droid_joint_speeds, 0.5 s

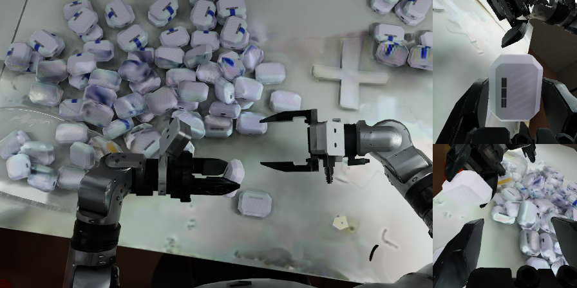R joints -33 -60 46 14 47 -30 55, 257 -78 135, 12 96 -26, 97 -6 24, 61. L joints -24 20 -7 -11 -31 66 -66, 209 -16 124, -8 -99 -15, -73 -4 68, 43. Camera 83 15 732, 28 -2 -96, -8 -100 0

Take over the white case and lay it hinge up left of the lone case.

[-0.31, -0.05, 0.15, -0.18, -0.12, 0.68, -0.17, 0.23, -0.20, 0.25, -0.38, -0.24, 0.23, 0.09, 0.09, 1.00]
